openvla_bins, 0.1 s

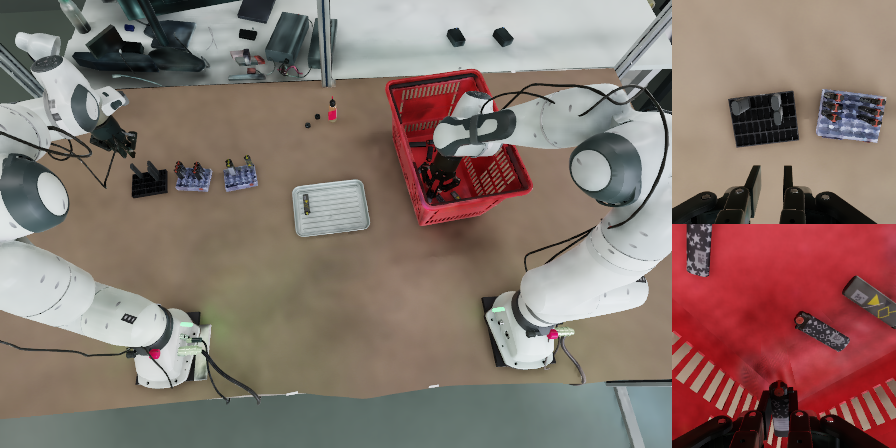R 320 -105 1226, -16 68 72, 90 40 -18, 19. L -650 -220 1149, 1 41 91, 100 -7 2, 22. Camera 1166, -1 -41 -91

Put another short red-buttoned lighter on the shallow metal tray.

128 127 125 128 128 128 1 128 128 128 128 128 128 63
